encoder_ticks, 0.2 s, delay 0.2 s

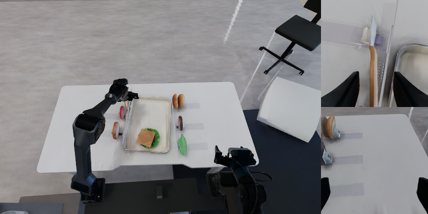R joints -4 1 -28 -1 64 1, 105 -316 218, 84 -5 -54, -7 -100 -1, 100. L joints -20 121 -93 14 45 -32, 485 172 78, 40 4 -92, 8 -100 -1, 38. Camera -128 -2 959, 53 -3 -85, -4 -100 1
2008,2060,1732,2037,2776,2059,100,1816,3429,984,2208,2563,1683,38

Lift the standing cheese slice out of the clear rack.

2008,2060,1732,2037,2776,2059,100,1821,3426,981,2209,2560,1687,0
